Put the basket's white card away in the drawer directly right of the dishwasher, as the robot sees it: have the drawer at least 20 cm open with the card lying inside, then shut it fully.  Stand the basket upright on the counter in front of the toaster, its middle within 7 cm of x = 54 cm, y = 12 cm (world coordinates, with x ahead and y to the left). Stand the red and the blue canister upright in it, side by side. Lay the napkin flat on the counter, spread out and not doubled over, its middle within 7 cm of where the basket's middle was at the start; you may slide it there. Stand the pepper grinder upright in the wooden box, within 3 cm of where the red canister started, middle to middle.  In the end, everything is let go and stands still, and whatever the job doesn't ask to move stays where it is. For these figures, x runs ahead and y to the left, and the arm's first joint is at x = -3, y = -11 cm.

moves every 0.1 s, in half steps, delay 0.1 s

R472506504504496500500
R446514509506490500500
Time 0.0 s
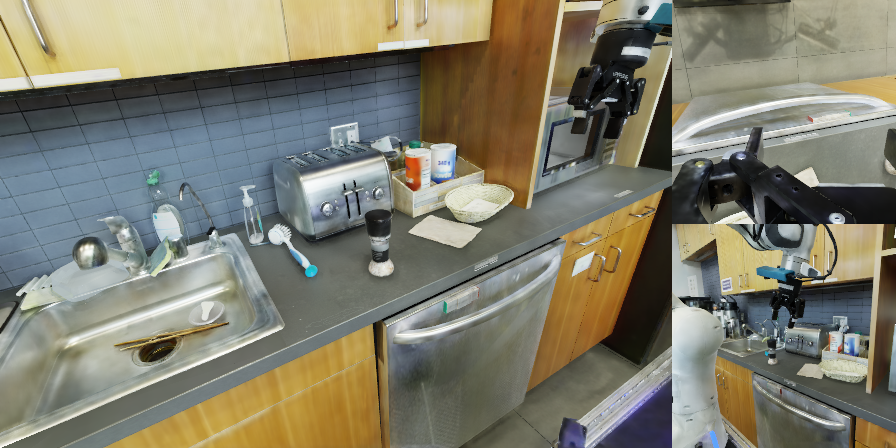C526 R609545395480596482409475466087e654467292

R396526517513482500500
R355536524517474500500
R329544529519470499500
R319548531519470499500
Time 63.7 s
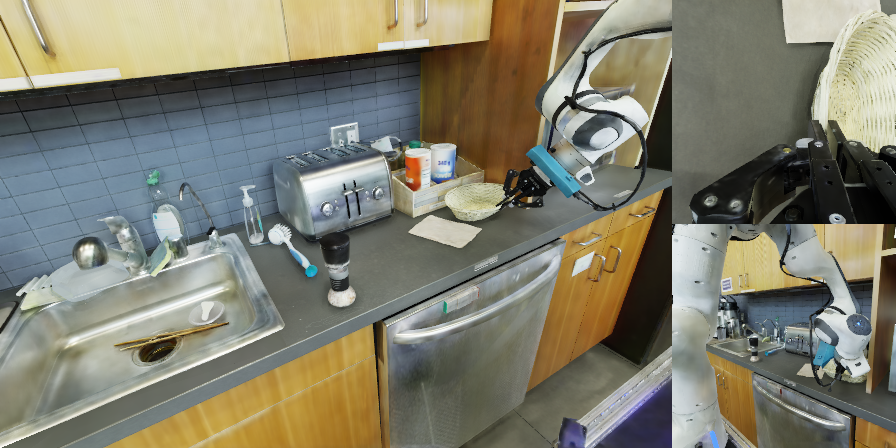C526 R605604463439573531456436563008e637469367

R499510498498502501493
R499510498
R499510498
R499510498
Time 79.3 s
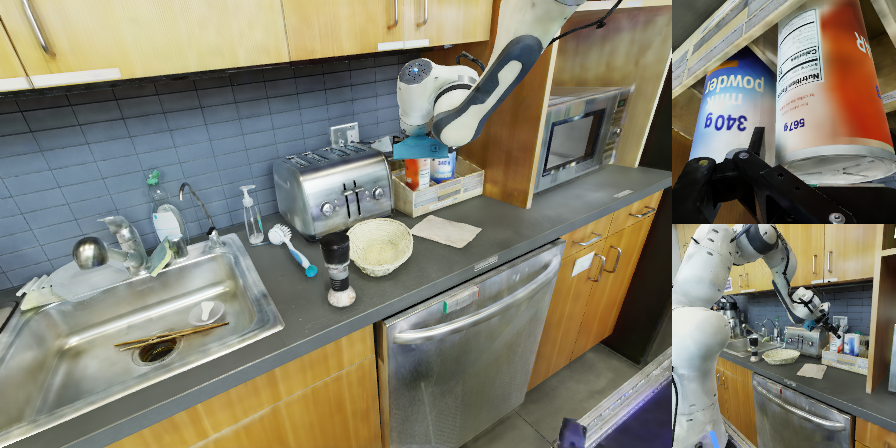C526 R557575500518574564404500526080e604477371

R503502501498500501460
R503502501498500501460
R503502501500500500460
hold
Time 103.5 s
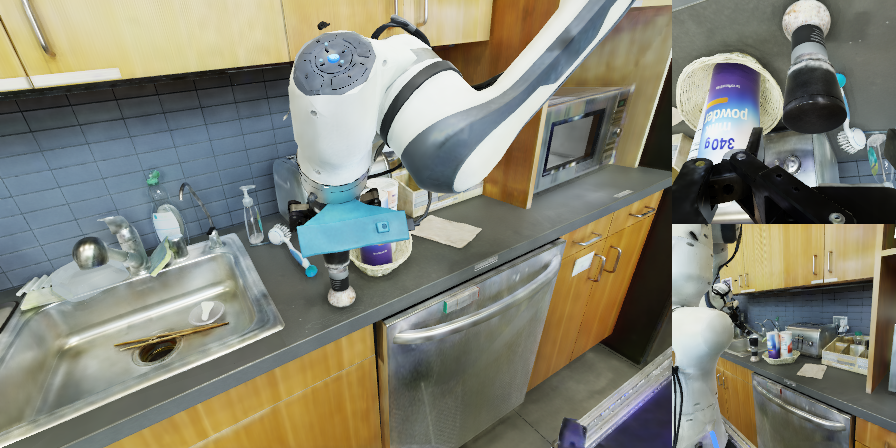C526 R492570383492578562401501487087e602464340

R498564546
R495576549
R488574543
R483568540495498504500
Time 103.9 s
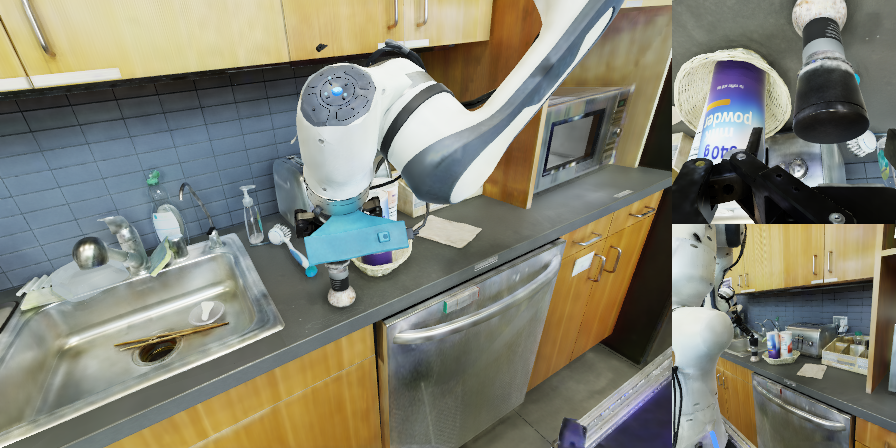C526 R493577389494577564401502488087e600466343

R480546527495498504500
R481528513495496504500
R482514502495496504500
R483506500496496506500
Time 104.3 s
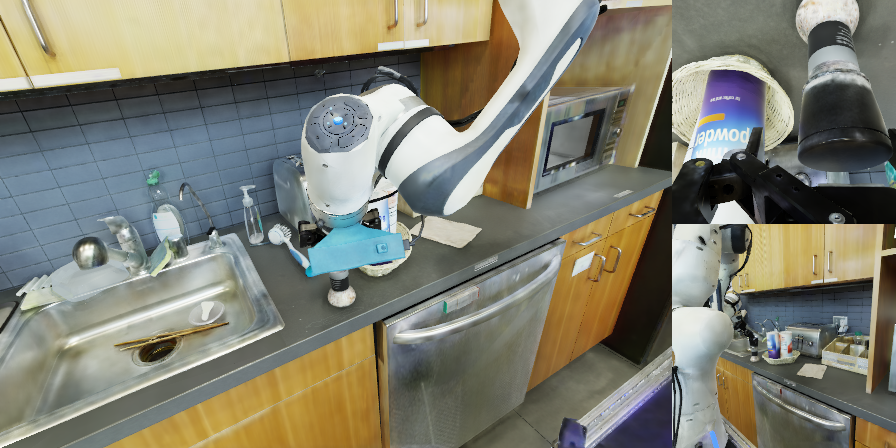C526 R493583393494577563401502488087e597468347

R485504499498498505500
R487506500
R491506499
R493506498
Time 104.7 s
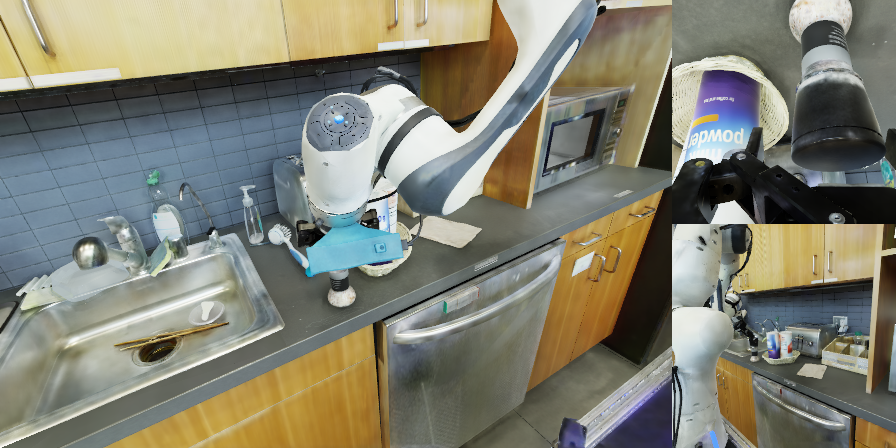C526 R492583393493578563401501487087e597469347

R495504498
R497502497
hold
hold
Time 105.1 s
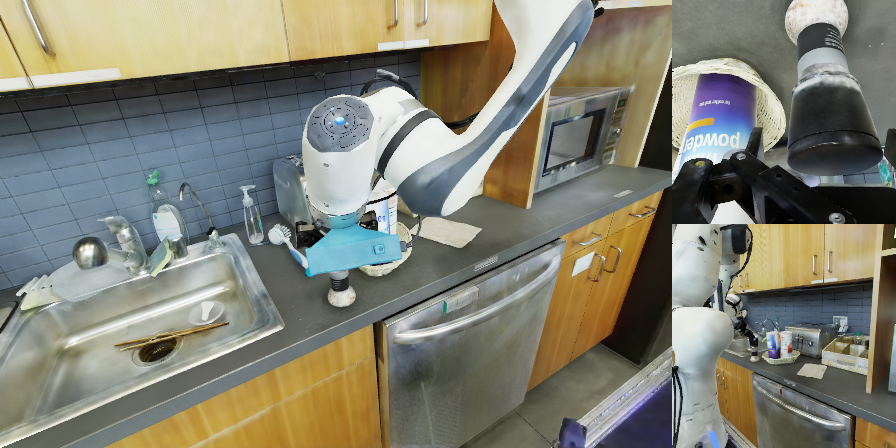C526 R491584393492578562401500487087e596469348

hold
hold
hold
R501498502500500500460
R500498500500500500460
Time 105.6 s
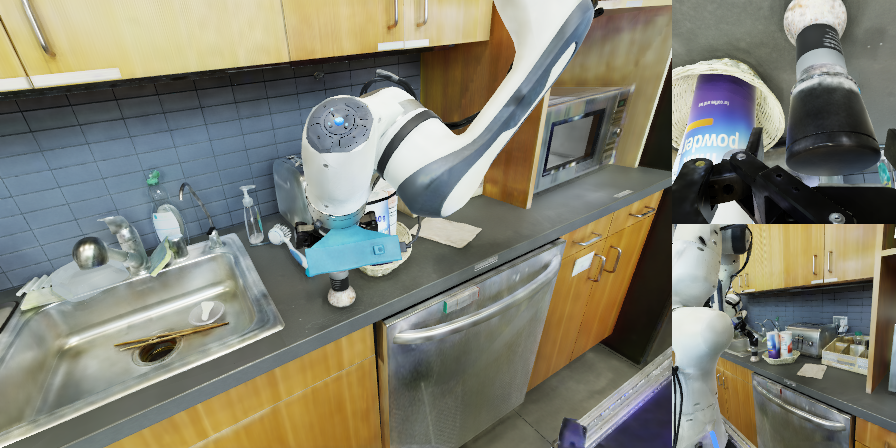C526 R491584393492578562401500487086e596469347

R500500500500500500460
R502500499499500498460
R502500499499500498460
R502500499499500498460
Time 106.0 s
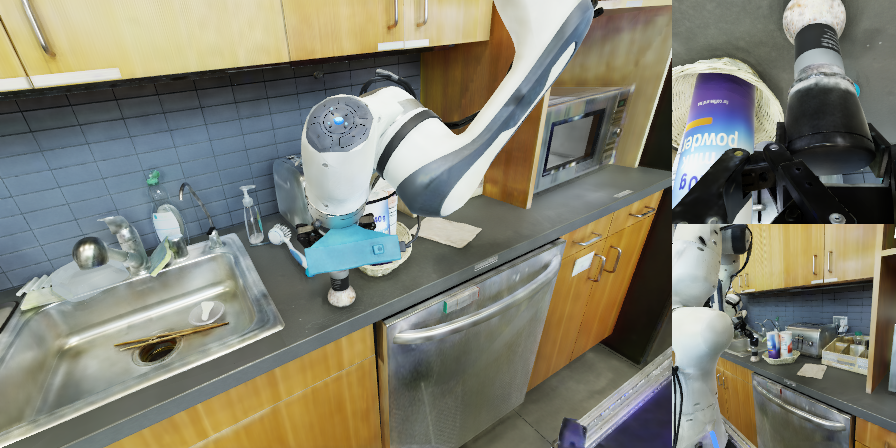C526 R491584393492578562401500487055e596469347

R502500499499500498460
R502500499499500498460
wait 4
R502466499
R504432499
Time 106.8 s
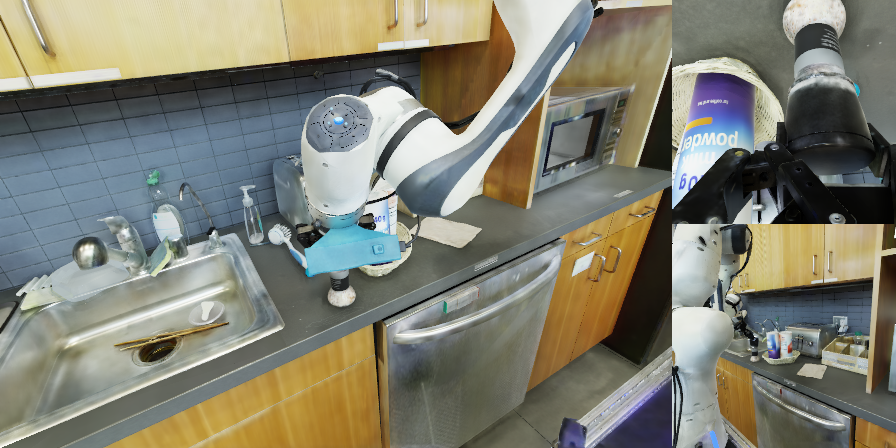C526 R491584393492578562401500487055e597469347

R522392501
R541356502501500502490
R591348503500496506490
R637356501499494509490
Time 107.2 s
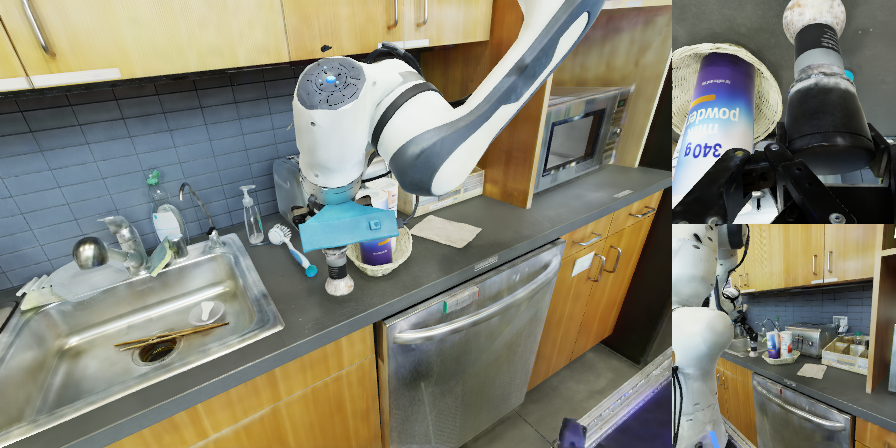C526 R491573393492580559401500487055e602466343

R679376500495492510490
R707390500496492512490
R715402523497492514490
R715410540495492517490
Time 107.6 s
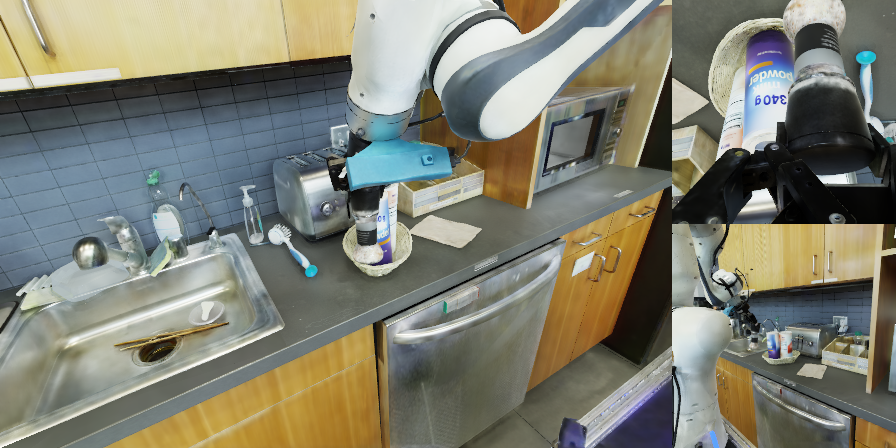C526 R510557394488584553401496483055e622458325

R692430574497494516490
R663446602499494513490
R623470629503496509490
R587490649506496504490
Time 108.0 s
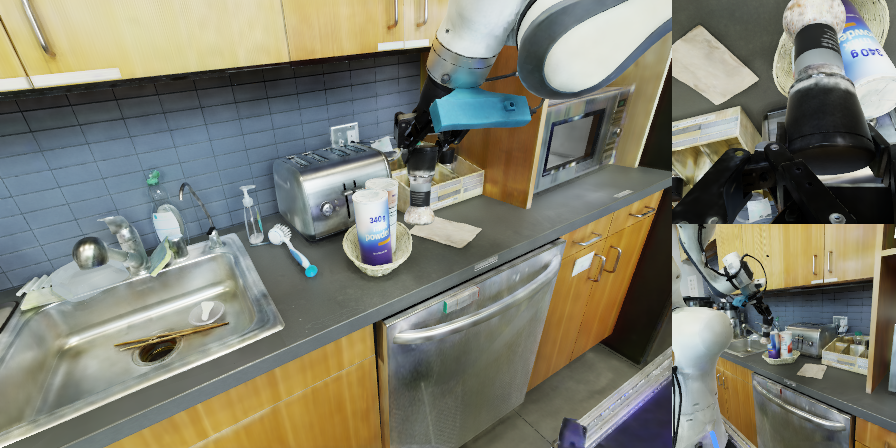C526 R538547408483584551402492481055e641459312

R554504668509498501490
R534514684510498498490
R515518697511500496490
R504520707511500496490
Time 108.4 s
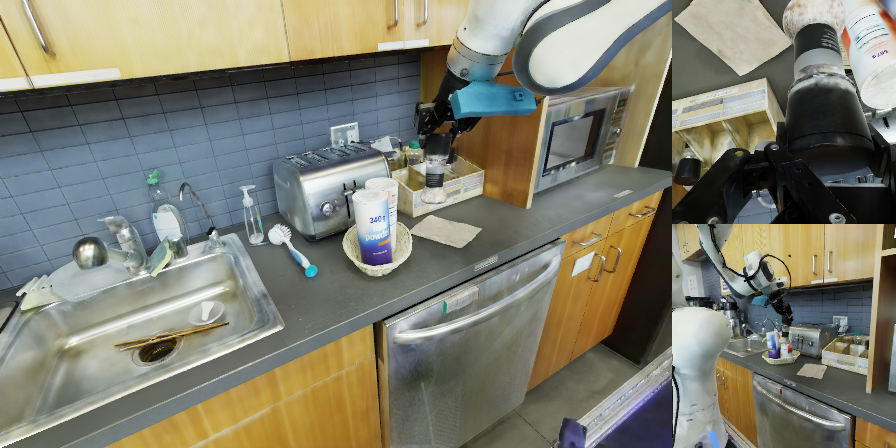C526 R549547431483583553402492481055e638458318

R500522713511500496490
R497520717511500496490
R500520718511498496490
R500516718511498496490
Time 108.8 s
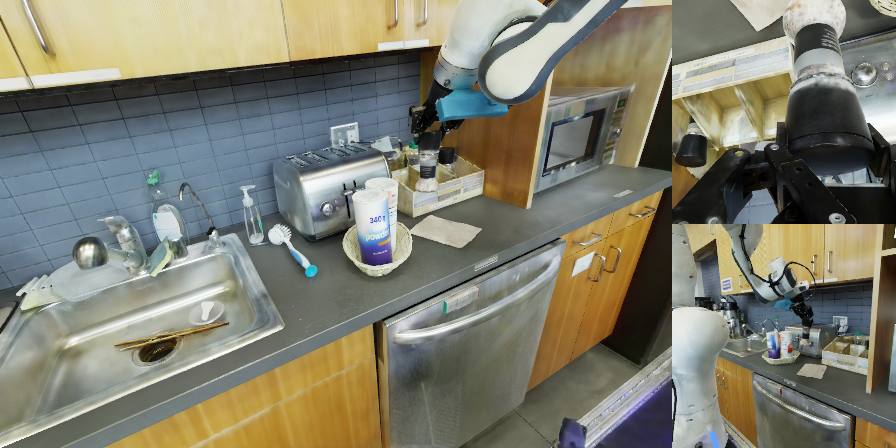C526 R552551459486582556402495482055e627458337

R499514716511498496490
R497514712512500498490
R494508686511500500490
R491506661511500500490
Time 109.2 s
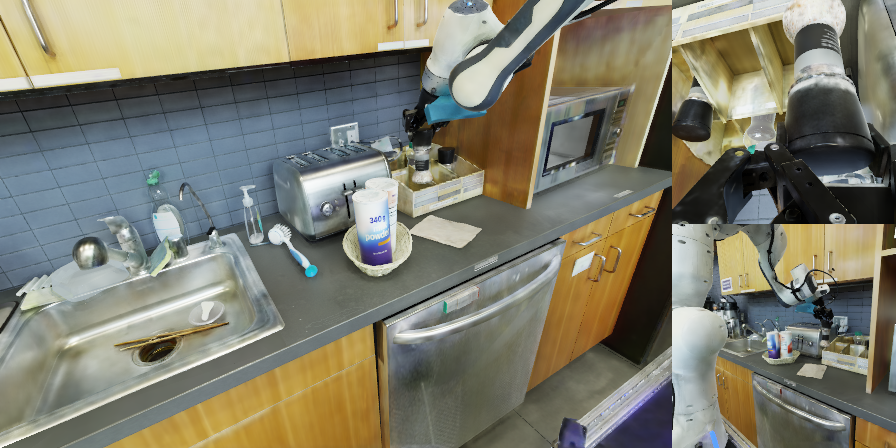C526 R555556490490580558402501482055e617466358

R489496609508500504490
R489488568508500504490
R490482536506498504490
R492478520506498504490
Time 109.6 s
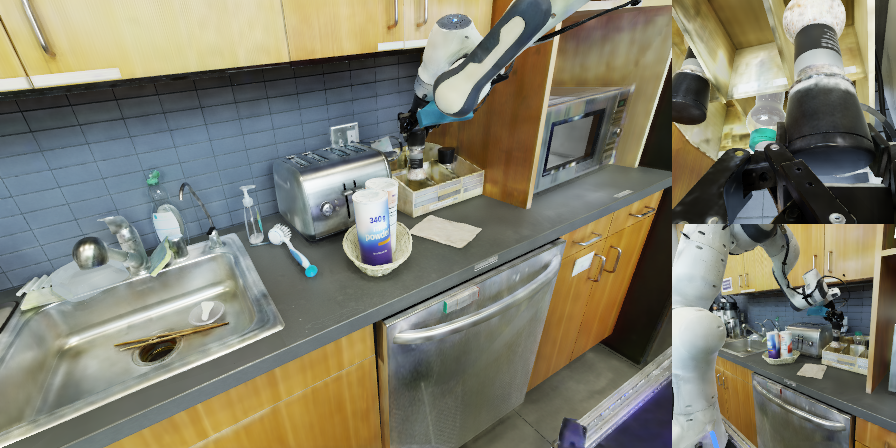C526 R554558502490579560402502482055e613471367

R496476512504500505490
R496478512504500505490
R497482510
R500490504
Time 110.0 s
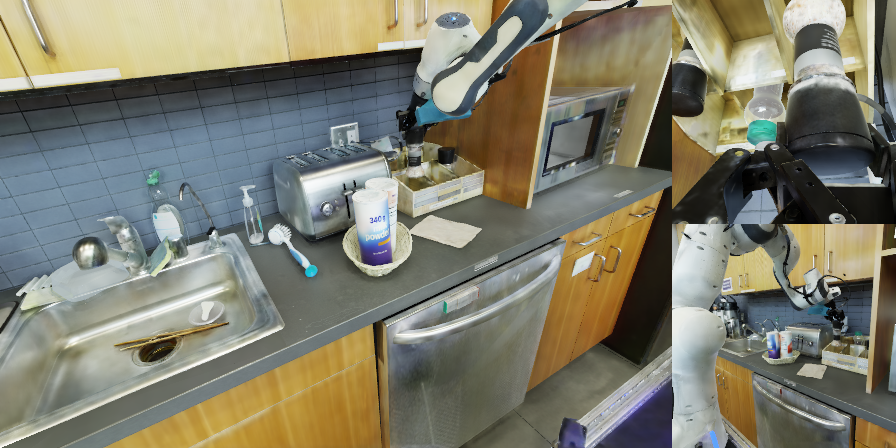C526 R553556504490579561402501482055e613472368

R501496502
hold
hold
R499502496
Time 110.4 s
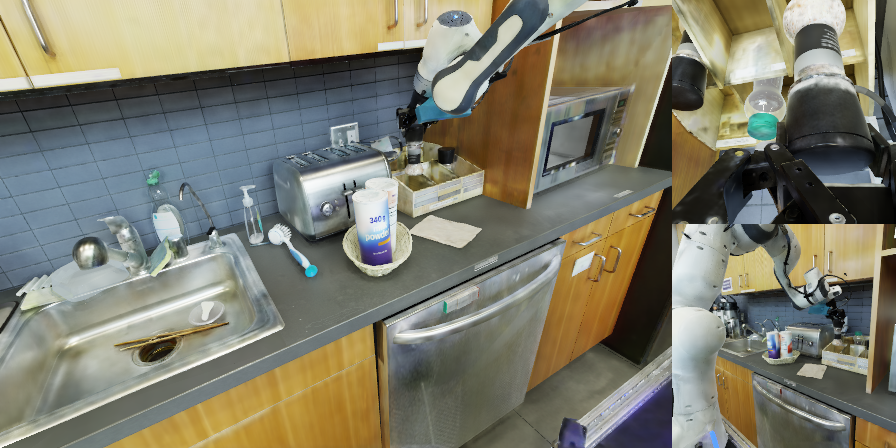C526 R554555504489578562402500482055e613472368

R499502496
hold
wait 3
R501524497
R499544496
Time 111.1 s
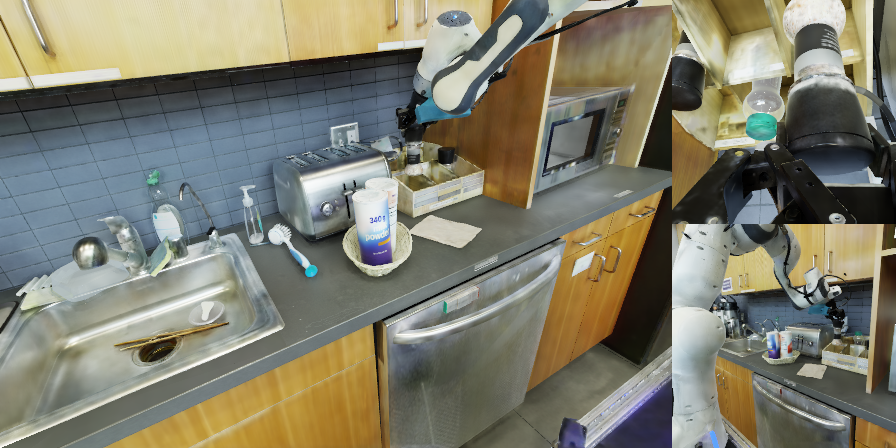C526 R553556504488578561402500482055e613472368

R499564496
R501574497
R504576494
R505574490
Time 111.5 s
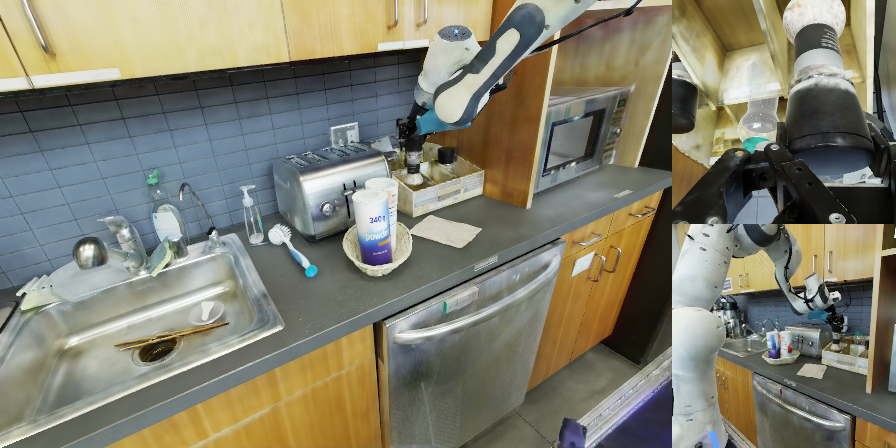C526 R553564503487579560402499480055e612474370

R507570485
R508566480
R508556482
R505548485
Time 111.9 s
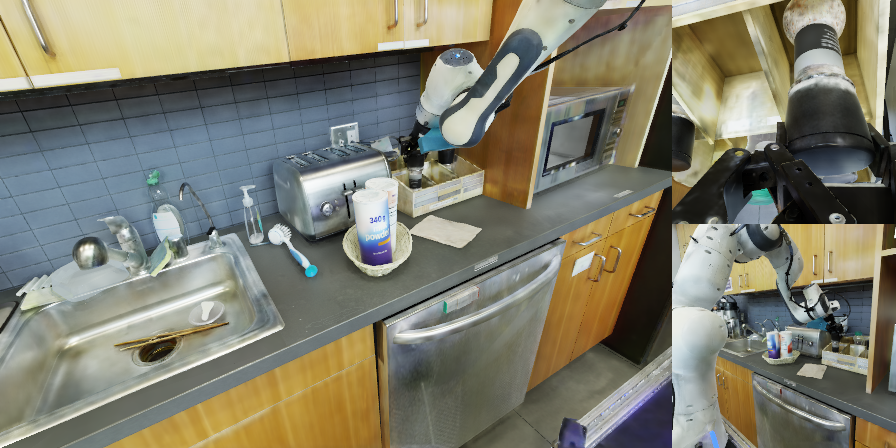C526 R554575501487579560402499481055e609476373

R504540492
R502536495
R502524499
R500512500
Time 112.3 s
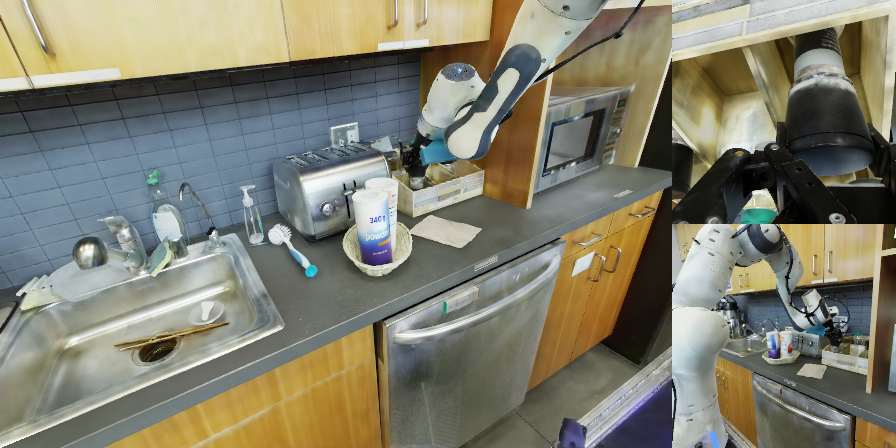C526 R555582500487578561402499481055e607478374

R501510497
R501510497
R501510497
R501510497
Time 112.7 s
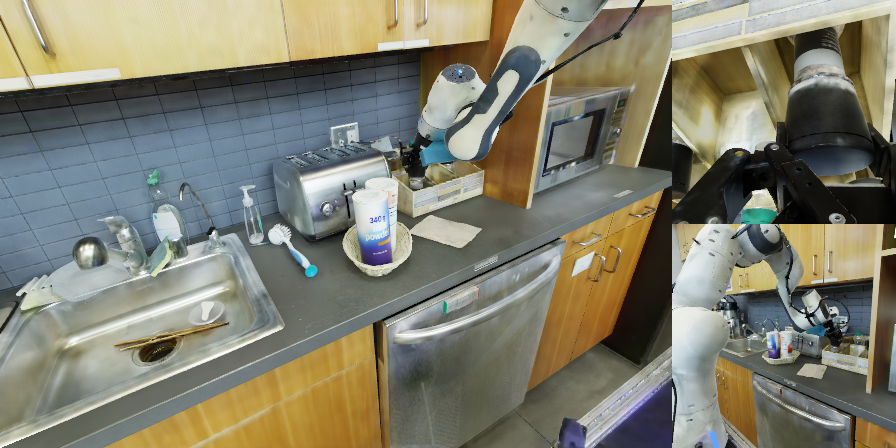C526 R555582500487578561402499481055e606478374

R502510499
R502510499
R502510499
R502510499
